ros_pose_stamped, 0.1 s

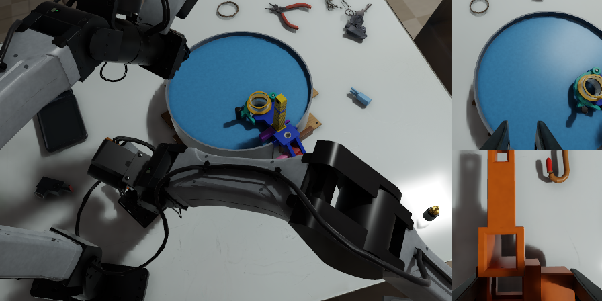R 168 225 32, 26 33 -91, 82 -58 2, 60. L 352 173 229, 59 -28 -76, -44 -90 -1, 20. Camera -88 -1 737, 46 12 -88, 13 -99 -7
right_pose: {position: {x: 0.1680, y: 0.2248, z: 0.0324}, orientation: {x: -0.866, y: -0.452, z: -0.195, w: 0.088}}
right_gripper: {position: 0.0596}
left_pose: {position: {x: 0.3521, y: 0.1726, z: 0.2288}, orientation: {x: 0.912, y: -0.215, z: 0.341, w: 0.075}}
left_gripper: {position: 0.0202}

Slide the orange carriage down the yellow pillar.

right_pose: {position: {x: 0.1691, y: 0.2039, z: 0.0904}, orientation: {x: -0.847, y: -0.483, z: -0.196, w: 0.104}}
right_gripper: {position: 0.0459}
left_pose: {position: {x: 0.3521, y: 0.1726, z: 0.2287}, orientation: {x: 0.912, y: -0.214, z: 0.342, w: 0.074}}
left_gripper: {position: 0.0196}
